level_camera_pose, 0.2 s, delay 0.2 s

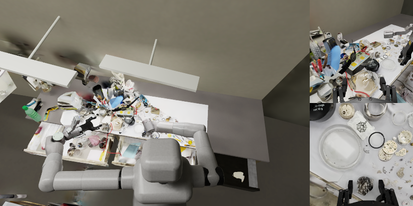R -59 1343 486, -6 99 14, 91 0 41, 53. L -405 1153 507, 73 31 60, 63 0 -77, 68. Camera 1357, 0 87 50, 100 0 0
R485836372494599514591500541053 L399788377573531560563500423068

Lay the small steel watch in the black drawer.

R485836372494599514591500541054 L399788377574531560563500422069
